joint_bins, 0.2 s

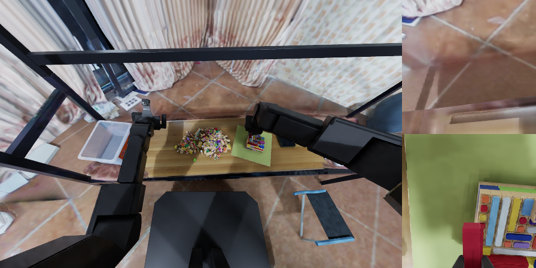R joints -43 33 70 -87 -72 -61 67, 532 -216 83, 0 0 -100, -23 -97 0, 10. L joints 7 -8 0 86 0 -1 -34, 616 265 118, 86 8 -51, 1 -99 -14, 99. Torso joints 160. Base. Camera 220 24 622, 50 0 -87, 0 -100 -1

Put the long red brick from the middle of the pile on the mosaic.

130 132 126 128 126 133 126 0 128 128 128 128 128 128 128 253 128 128 128 128
